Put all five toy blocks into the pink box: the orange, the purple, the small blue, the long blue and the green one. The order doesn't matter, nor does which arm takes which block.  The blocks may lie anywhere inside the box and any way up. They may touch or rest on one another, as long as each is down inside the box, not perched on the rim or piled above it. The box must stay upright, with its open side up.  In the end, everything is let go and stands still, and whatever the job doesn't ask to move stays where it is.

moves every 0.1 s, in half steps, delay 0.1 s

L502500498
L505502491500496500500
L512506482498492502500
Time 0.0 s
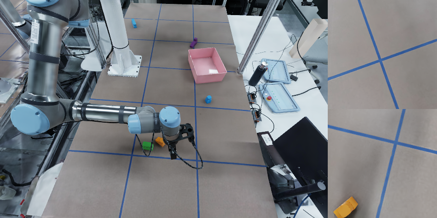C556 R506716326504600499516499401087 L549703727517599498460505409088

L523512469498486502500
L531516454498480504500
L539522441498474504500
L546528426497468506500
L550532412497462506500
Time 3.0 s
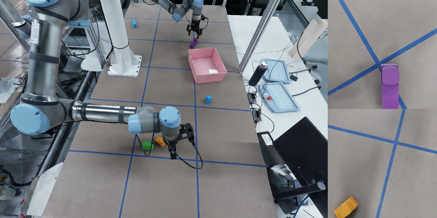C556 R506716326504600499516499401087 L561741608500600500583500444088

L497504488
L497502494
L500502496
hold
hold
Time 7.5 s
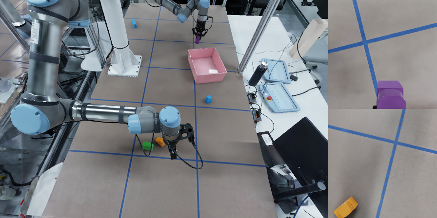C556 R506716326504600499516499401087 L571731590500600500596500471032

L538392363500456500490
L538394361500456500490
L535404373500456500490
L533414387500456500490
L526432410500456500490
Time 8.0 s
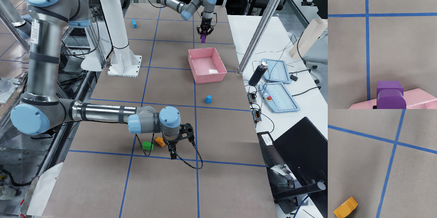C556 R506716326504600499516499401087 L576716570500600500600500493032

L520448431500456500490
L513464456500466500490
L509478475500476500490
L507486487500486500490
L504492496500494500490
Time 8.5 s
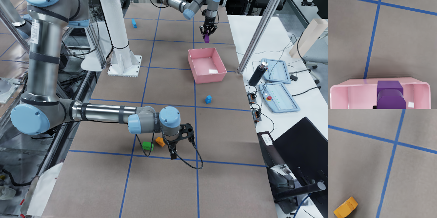C556 R506716326504600499516499401087 L579709560500600500599500512032

L504494498
L502496500
hold
hold
hold
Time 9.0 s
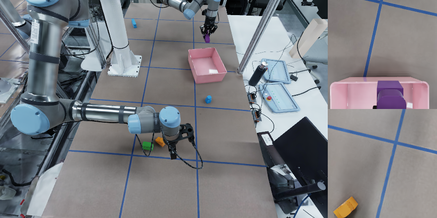C556 R506716326504600499516499401087 L579708559500600500599500514032

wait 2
L501510494
L504518485
L506526479
L505532473
L503538471
L503540471
L503542471
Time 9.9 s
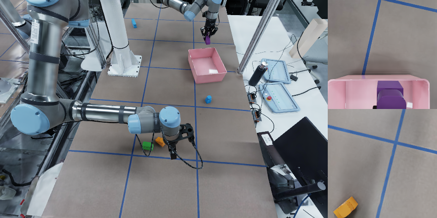C556 R506716326504600499516499401087 L580711557500600500599500514032

L503542473
L503542475
L503544475
L503544477
L501544478
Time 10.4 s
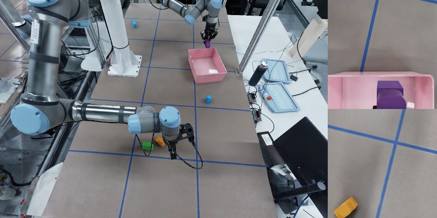C556 R506716326504600499516499401087 L581717553500600500599500514032

L502546480
L502546480
L502546482
L502546482
L500548484
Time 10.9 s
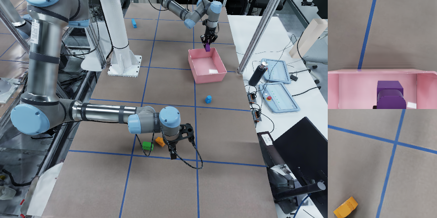C556 R506716326504600499516499401087 L582723551500600500599500514032

L500548484
L500548486
L498548486
L498548486
L499548488
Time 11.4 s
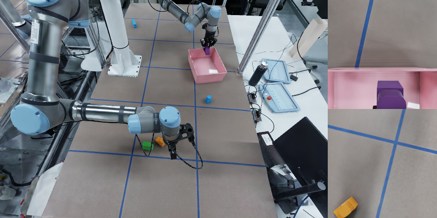C556 R506716326504600499516499401087 L582730549500600500599500514032

L499548488
L499548490
L499550490
L499550490
L499550490
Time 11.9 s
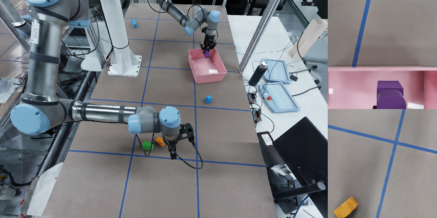C556 R506716326504600499516499401087 L583737547500600500599500514032

L499550492
L497548492
L497548492
L497548494
L497550494
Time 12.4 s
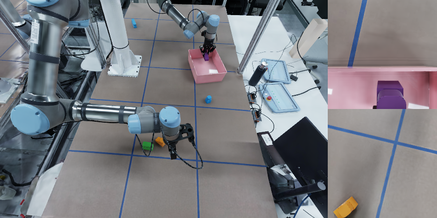C556 R506716326504600499516499401087 L583744547500600500599500514032

L497550494
L497550494
L497546494
L498542496
L496534496
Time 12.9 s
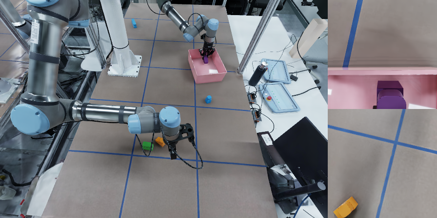C556 R506716326504600499516499401087 L583751546500600500599500514032

L496528496
L496520496500500500518
L496514496500500500518
L498508496500500500518
L498504496500500500518
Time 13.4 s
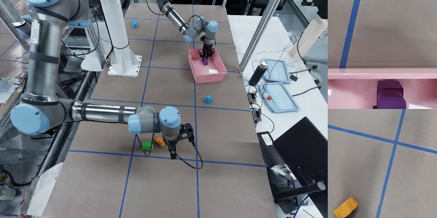C556 R506716326504600499516499401087 L583754546500600500599500514035

L498486496500500500512
L496468498
L492432503
L487402512
L466380534500500500538
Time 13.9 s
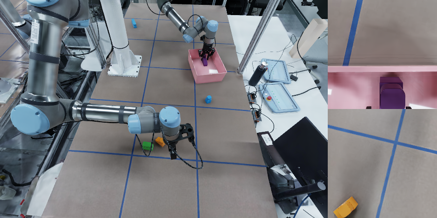C556 R506716326504600499516499401087 L582751545500600500599500514050

L442368553500500500538
L418366574502500502538
L429398565502500502537
L418400574504498502522
L411400579506496501508
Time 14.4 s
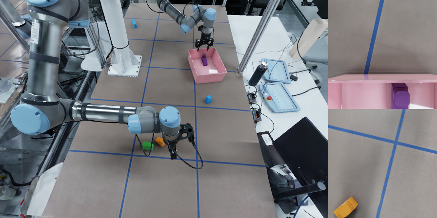C556 R506716326504600499516499401087 L574733552500600501599500514084

L400394588508496501500
L389388598510496501500
L413412579508496501500
L409412581508496501500
L405410586508496501500
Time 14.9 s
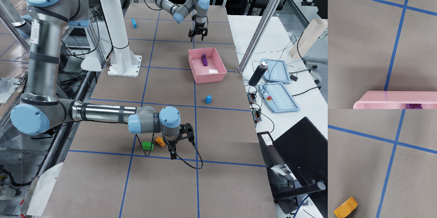C556 R506716326504600499516499401087 L560718564499600505599500516088

L396402593508496503500
L387394600508496503500
L411418579506496501500
L407416582508496501500
L405414586508496501500
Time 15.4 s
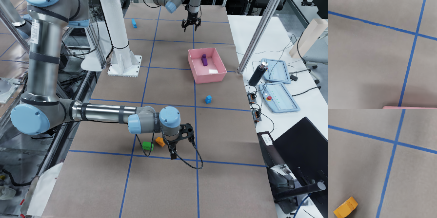C556 R506716326504600499516499401087 L545705576498600508598501518088

L394406593510496503500
L385398602510496503500
L409420581508496501500
L407418583508496501500
L403416586508496501500
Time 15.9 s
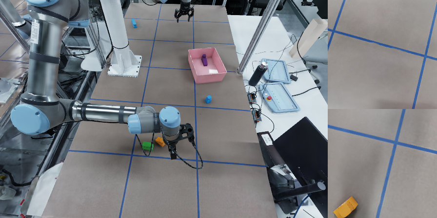C556 R506716326504600499516499401087 L530692589496599513598501520088

L392406593508496501500
L396410591508496503500
L401416586508496503500
L422432570510496503500
L438448556510496503500
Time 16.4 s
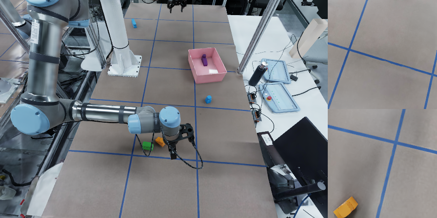C556 R506716326504600499516499401087 L516679601495598517597501522088

L460466539508496501500
L475478523
L486488514
L493492509
L496496504
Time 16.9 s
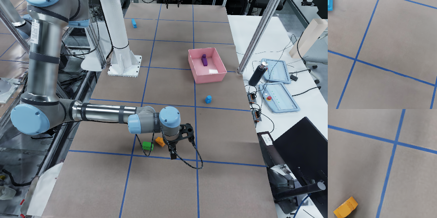C556 R506716326504600499516499401087 L510674606494598521597501524088

L498498502
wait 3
L496506500
L490528503502500502500
L477560507504498504500
L457600513507498505500
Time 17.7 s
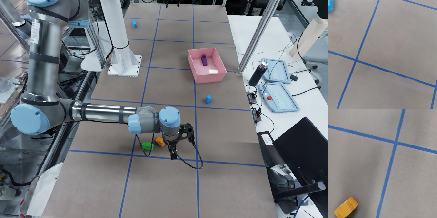C556 R506716326504600499516499401087 L509674607494598521597501524088

L436638520509496505500
L411674531513496507500
L382702542515494506500
L354722558517494506500
L379674551513496505500
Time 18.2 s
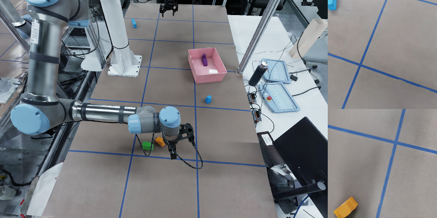C556 R506716326504600499516499401087 L499695610491596526596502526088

L357678565513496505500
L337678586513496505500
L366640572510496503500
L340646593512496503500
L320642616512496503500
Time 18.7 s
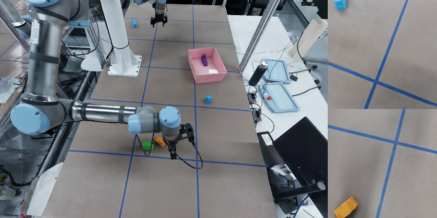C556 R506716326504600499516499401087 L477722620488594532596503529088

L352612598510498501500
L333608622510498501500
L324596644510498501500
L311584669510498501500
L351560640508498499500
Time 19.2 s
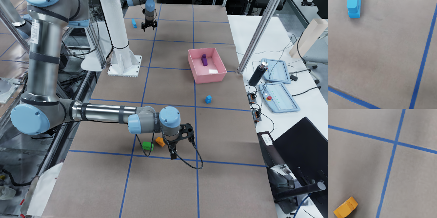C556 R506716326504600499516499401087 L452740636487592537595502530088

L357542650506498499500
L367524655
L372510664504498500500
L385496667
L404484658502496500500
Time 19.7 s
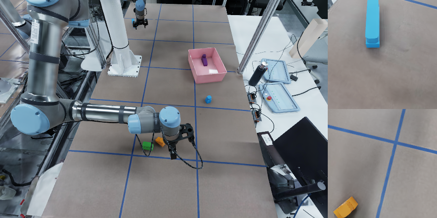C556 R506716326504600499516499401087 L430747659487591539595500531088

L424474642
L446472619
L463472595
L476478567
L487486544
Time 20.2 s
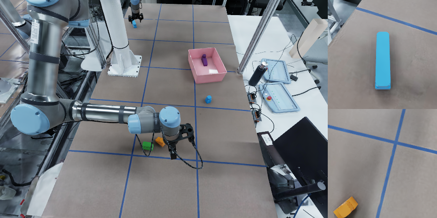C556 R506716326504600499516499401087 L418743679486591540594500533088

L493492527
L498496516
L499498510
L499500506
L501500506
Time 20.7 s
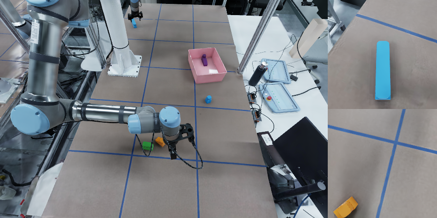C556 R506716326504600499516499401087 L417742683486591540594500533088

L500500504
hold
hold
hold
hold
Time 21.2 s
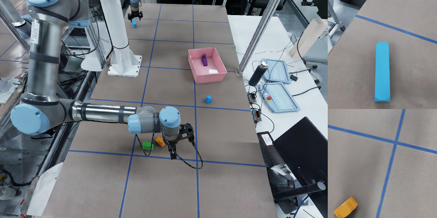C556 R506716326504600499516499401087 L417742683486591540594500533088

hold
L495506509
L490510517
L487514526
L483518530
L484520534
L482520534500502500500
L482522534
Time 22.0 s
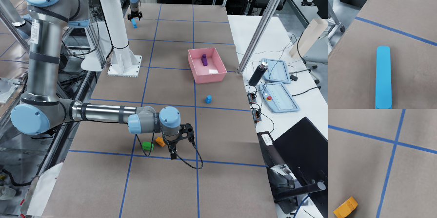C556 R506716326504600499516499401087 L415744687486591540594500533088

L482522534
L482524534
L484524534
L484526534
L484526534
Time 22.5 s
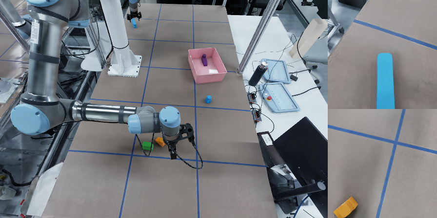C556 R506716326504600499516499401087 L412747692486591540595500532088

L484528532
L484528532
L485530530
L485532528
L485534526
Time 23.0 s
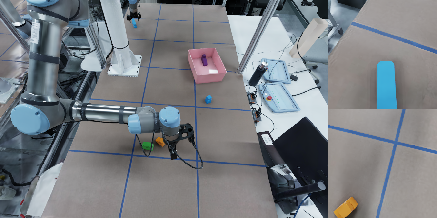C556 R506716326504600499516499401087 L410752698487591540595500532088

L487534524
L486534522
L488534518
L491530513500500500460
L493526509500500500460
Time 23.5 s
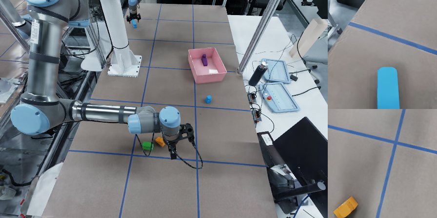C556 R506716326504600499516499401087 L409756702487591540595500532088

L495518505500500500460
L496510502
L498504500498500500460
L498500498498500500460
L498498498498500500460
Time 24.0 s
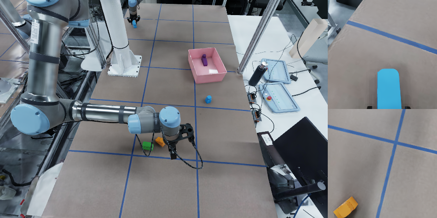C556 R506716326504600499516499401087 L408759703487591540595500532047

L500498498500500500460
L500496500500500500468
L500496498500500500469
L507482493500500500469
L515470488500500500469
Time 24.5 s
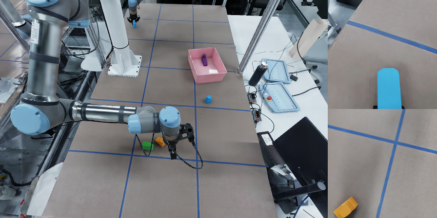C556 R506716326504600499516499401087 L408759703487591540595500532031

L540450477500508500490
L562432466500516500490
L589414455500522500490
L609402447500528500490
L622396441500530500490
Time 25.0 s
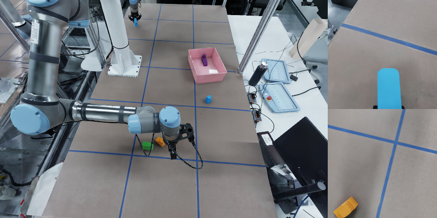C556 R506716326504600499516499401087 L415751699489591541596500527031

L629392436500532500490
L635390436500532500490
L603416450500526500490
L605414451500526500490
L609414449500526500490
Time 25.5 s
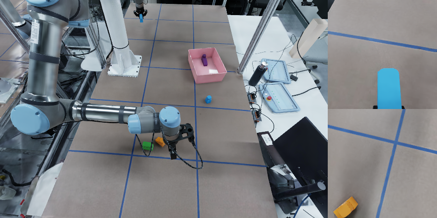C556 R506716326504600499516499401087 L433736690496591542599500511031

L620406443500528500490
L629400436500530500490
L635396432500532502490
L605420447500524502490
L607418447500526502490
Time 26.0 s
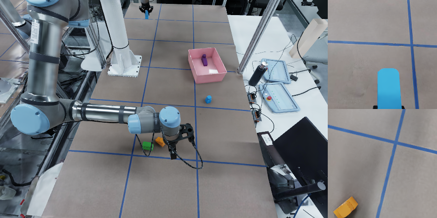C556 R506716326504600499516499401087 L451722681502591542600500496031

L610416447500526500490
L622408441500528500490
L631402436500530500490
L637396433500532500490
L607420447500524500490
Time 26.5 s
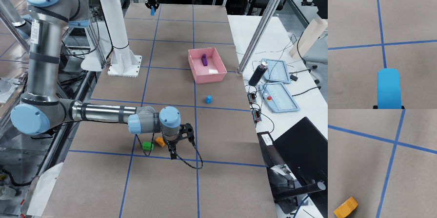C556 R506716326504600499516499401087 L468709673508591542598500482031

L609418447500526500490
L610416445500526500490
L622408439500528500490
L631402434498532500490
L639396431498532500490
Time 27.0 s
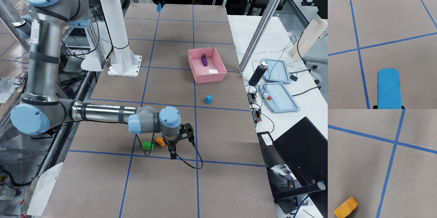C556 R506716326504600499516499401087 L486696664513590541595500468031

L607418447498526500490
L609418447500526500490
L612418446500526500490
L624410441500528500490
L633404436500530500490
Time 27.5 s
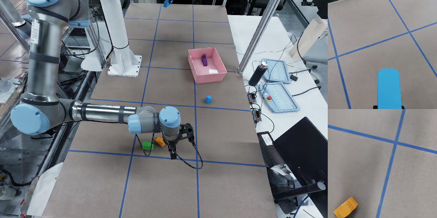C556 R506716326504600499516499401087 L503683655519591538589500455031

L626408439500532500490
L614414444500532500490
L591432455500534500490
L572446463500534500490
L548464476500526500490
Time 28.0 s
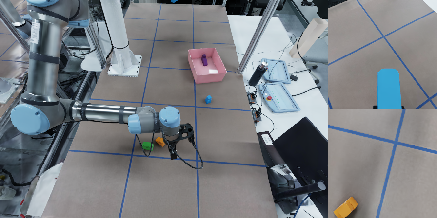C556 R506716326504600499516499401087 L521671647525591534581500441031

L530478484500518500490
L517488492500510500490
L509494495
L506498497
L504498498
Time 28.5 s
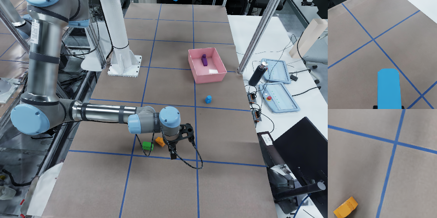C556 R506716326504600499516499401087 L525667645528591532575500434031

hold
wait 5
L504504496
L518512484500502500490
L540526461500506500490
L567542434500512500490
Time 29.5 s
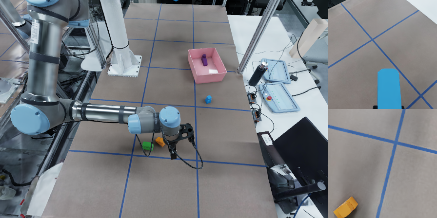C556 R506716326504600499516499401087 L526668644528591531574500433031

L593558404502518500490
L616576373502524500490
L635590345502528500490
L646604318502532502490
L613584352500524502490
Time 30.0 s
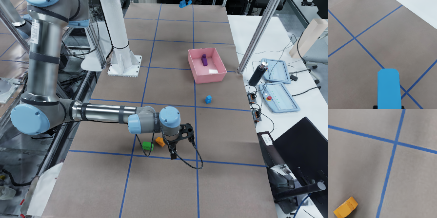C556 R506716326504600499516499401087 L541677629531591529568501427031

L617590333500528502490
L619598313500530500490
L627612282500534500490
L600590321500528500490
L597596301500530500490
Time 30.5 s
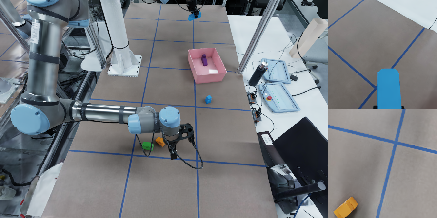C556 R506716326504600499516499401087 L560691602534591524556501417031

L591600286500532500490
L570578329500526500490
L568586307500528500490
L560588292500530500490
L555594268500534500490
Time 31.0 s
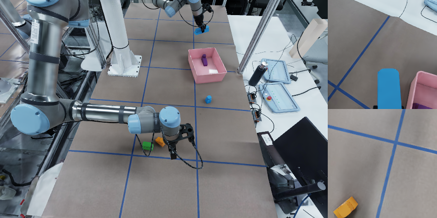C556 R506716326504600499516499401087 L573705574537591519543501410031

L540574314500526500490
L532572309500528500490
L522568312500528500490
L515568305500528498490
L507564308498528498490
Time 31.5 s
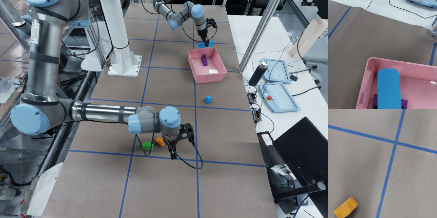C556 R506716326504600499516499401087 L580717544540591513529501404031

L499556321498526498490
L494548346498522498490
L491536374498518500490
L491526408500514500490
L493516440500510500490
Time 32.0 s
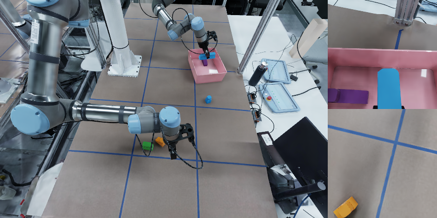C556 R506716326504600499516499401087 L580725519542591508517500402031

L494510464
L496504480
L497502488
L497500494
L498500496
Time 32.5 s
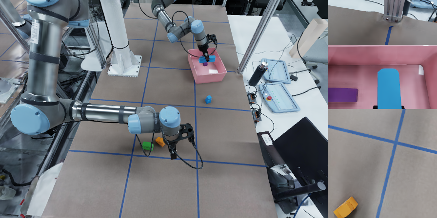C556 R506716326504600499516499401087 L580726514542591506514500401031

hold
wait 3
L500512500
L500524500
L502534500
L502544502
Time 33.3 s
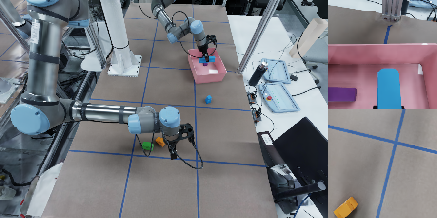C556 R506716326504600499516499401087 L579727513542591506514500401031

L502546502
L502548502
L502550502
L500550502
L500550500
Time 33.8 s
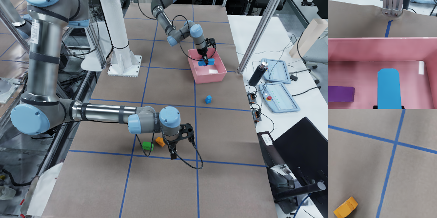C556 R506716326504600499516499401087 L579734513542591506514500401031

L500550500
L500550500
L502550500
L502550502
L502550502
